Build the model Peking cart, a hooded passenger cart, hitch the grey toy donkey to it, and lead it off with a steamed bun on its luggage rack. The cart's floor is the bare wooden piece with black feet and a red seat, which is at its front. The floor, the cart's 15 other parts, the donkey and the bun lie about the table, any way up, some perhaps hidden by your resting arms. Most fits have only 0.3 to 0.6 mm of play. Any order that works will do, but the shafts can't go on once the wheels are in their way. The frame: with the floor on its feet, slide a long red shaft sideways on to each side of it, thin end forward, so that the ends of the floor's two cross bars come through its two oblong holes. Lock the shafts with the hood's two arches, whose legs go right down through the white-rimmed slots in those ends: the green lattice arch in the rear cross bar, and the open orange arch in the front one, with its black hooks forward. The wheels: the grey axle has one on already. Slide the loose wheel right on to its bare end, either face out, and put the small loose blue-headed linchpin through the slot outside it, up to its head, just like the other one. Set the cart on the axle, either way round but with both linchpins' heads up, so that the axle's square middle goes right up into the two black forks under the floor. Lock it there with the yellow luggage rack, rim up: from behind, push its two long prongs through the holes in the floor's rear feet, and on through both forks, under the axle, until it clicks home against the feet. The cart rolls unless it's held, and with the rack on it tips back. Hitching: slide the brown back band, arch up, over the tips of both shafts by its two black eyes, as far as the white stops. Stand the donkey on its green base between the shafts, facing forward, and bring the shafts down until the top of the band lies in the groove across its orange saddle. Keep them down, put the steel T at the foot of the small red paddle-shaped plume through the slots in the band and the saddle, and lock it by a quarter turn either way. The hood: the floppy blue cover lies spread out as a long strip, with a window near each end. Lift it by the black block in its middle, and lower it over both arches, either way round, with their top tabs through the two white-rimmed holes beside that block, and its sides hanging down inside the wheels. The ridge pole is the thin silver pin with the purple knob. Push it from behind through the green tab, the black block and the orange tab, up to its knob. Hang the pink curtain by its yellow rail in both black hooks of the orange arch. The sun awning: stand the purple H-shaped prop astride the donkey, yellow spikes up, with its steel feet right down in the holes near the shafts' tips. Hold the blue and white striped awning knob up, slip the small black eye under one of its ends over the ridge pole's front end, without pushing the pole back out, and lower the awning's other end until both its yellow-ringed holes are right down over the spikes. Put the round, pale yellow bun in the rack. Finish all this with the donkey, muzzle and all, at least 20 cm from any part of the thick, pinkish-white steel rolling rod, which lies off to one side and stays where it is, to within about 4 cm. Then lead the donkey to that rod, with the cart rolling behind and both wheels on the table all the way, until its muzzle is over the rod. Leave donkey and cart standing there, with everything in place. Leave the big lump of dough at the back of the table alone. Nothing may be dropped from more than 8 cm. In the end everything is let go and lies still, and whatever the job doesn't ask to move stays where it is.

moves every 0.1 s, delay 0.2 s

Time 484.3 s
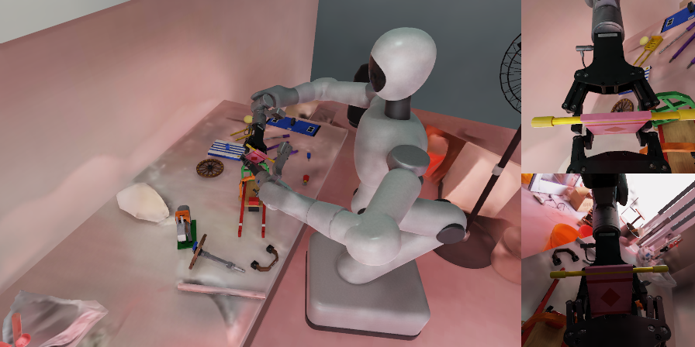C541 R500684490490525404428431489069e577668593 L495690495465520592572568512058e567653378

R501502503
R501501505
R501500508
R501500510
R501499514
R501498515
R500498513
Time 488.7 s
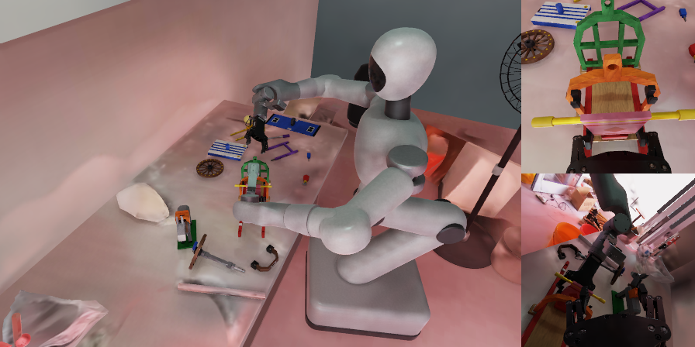C541 R501682501490526404428432489069e581666597 L499731486504562579600500495058e555660391

L500501505
L500501506
L501501508
L501501508
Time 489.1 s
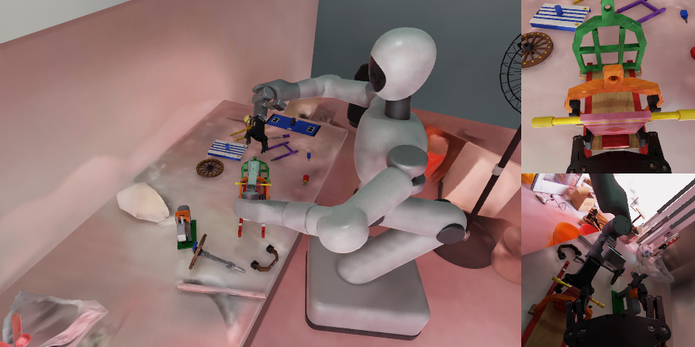C541 R501682501490526404428432489069e581666597 L499732488503562579600501495058e554660392

L501501509
L501500507
L501500503
hold
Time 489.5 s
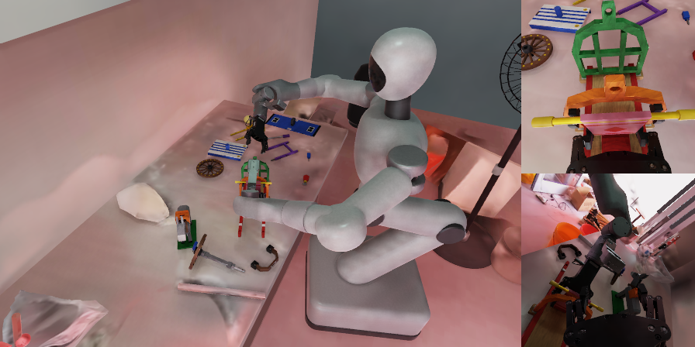C541 R501682501490526404428432489069e581666597 L499732491504562579600501495058e554661393

hold
hold
L500502501
L500503501
L500502501
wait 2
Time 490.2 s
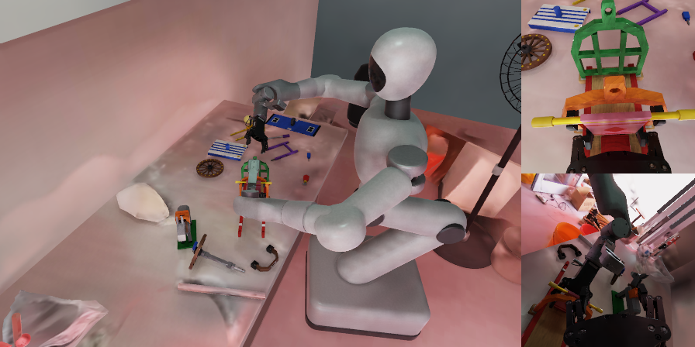C541 R501682501490526404428432489069e581666597 L499733491504562579600500495058e554661394

hold
L499502501
L499503501
L500504501
L500504500
L500504500
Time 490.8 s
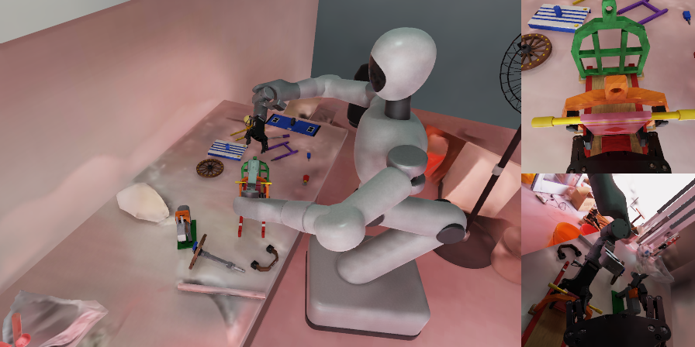C541 R501682501490526404428432489069e581666597 L499733491503562579600500495058e553662394

L500504500
L500506500
L500507500
L501506499
